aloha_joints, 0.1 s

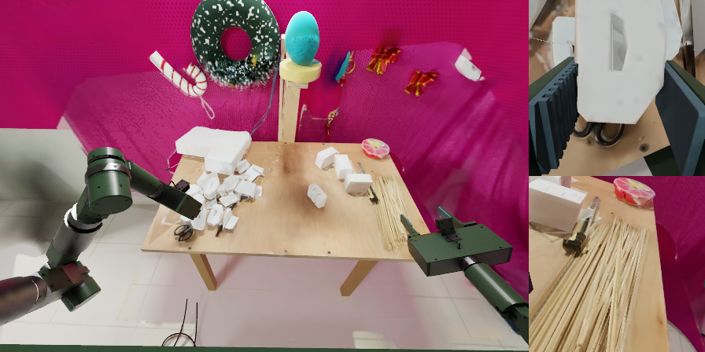R joints 77 -67 -78 -138 17 54 -5, 480 -402 114, 95 -1 -32, 9 -96 28, 86. L joints -121 -80 139 -133 -26 122 -39, 513 213 95, 33 -18 -93, -48 -88 0, 38. Torso joints 572. Base. Head 0 46. Camera 142 2 608, 70 1 -72, 1 -100 0
[-2.115, -1.399, 2.422, -2.328, -0.459, 2.135, -0.675, 0.45, 1.342, -1.163, -1.361, -2.401, 0.298, 0.950, -0.091, 1.00, 0.572, 0.000, 0.000, 0.000, 0.000, 0.799]

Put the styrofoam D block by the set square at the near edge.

[-2.145, -1.524, 2.577, -2.261, -0.349, 2.186, -0.891, 0.42, 1.342, -1.163, -1.361, -2.401, 0.298, 0.950, -0.091, 1.00, 0.572, 0.000, 0.000, -0.001, 0.000, 0.798]
